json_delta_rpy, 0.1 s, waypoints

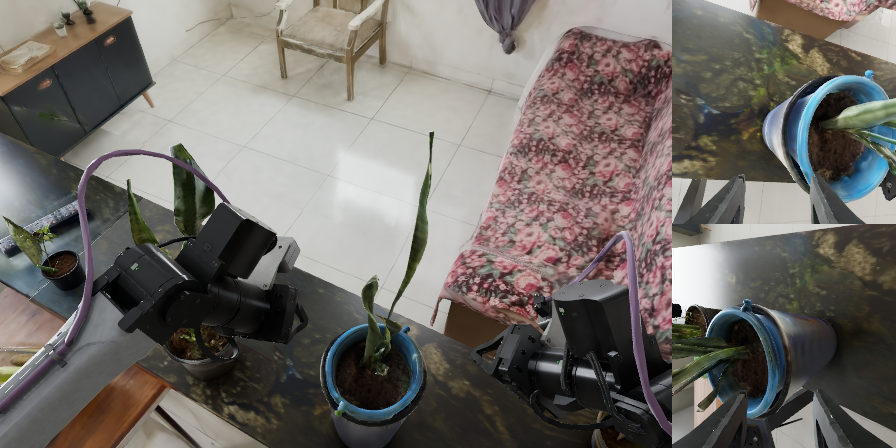R 186 -181 292, 49 47 -73, -27 -72 -64, 33. L 241 80 304, 34 -43 -84, -32 -89 33, 34. Camera -111 -2 894, 66 3 -75, 2 -100 -2

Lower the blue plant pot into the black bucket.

{"right": {"position": {"x": -21.4, "y": 3.6, "z": -9.0}, "rotation": {"roll": -0.7, "pitch": 5.6, "yaw": 4.0}, "grip": 0.38}, "left": {"position": {"x": 12.4, "y": -3.7, "z": -9.0}, "rotation": {"roll": 0.9, "pitch": -0.5, "yaw": 1.4}}}
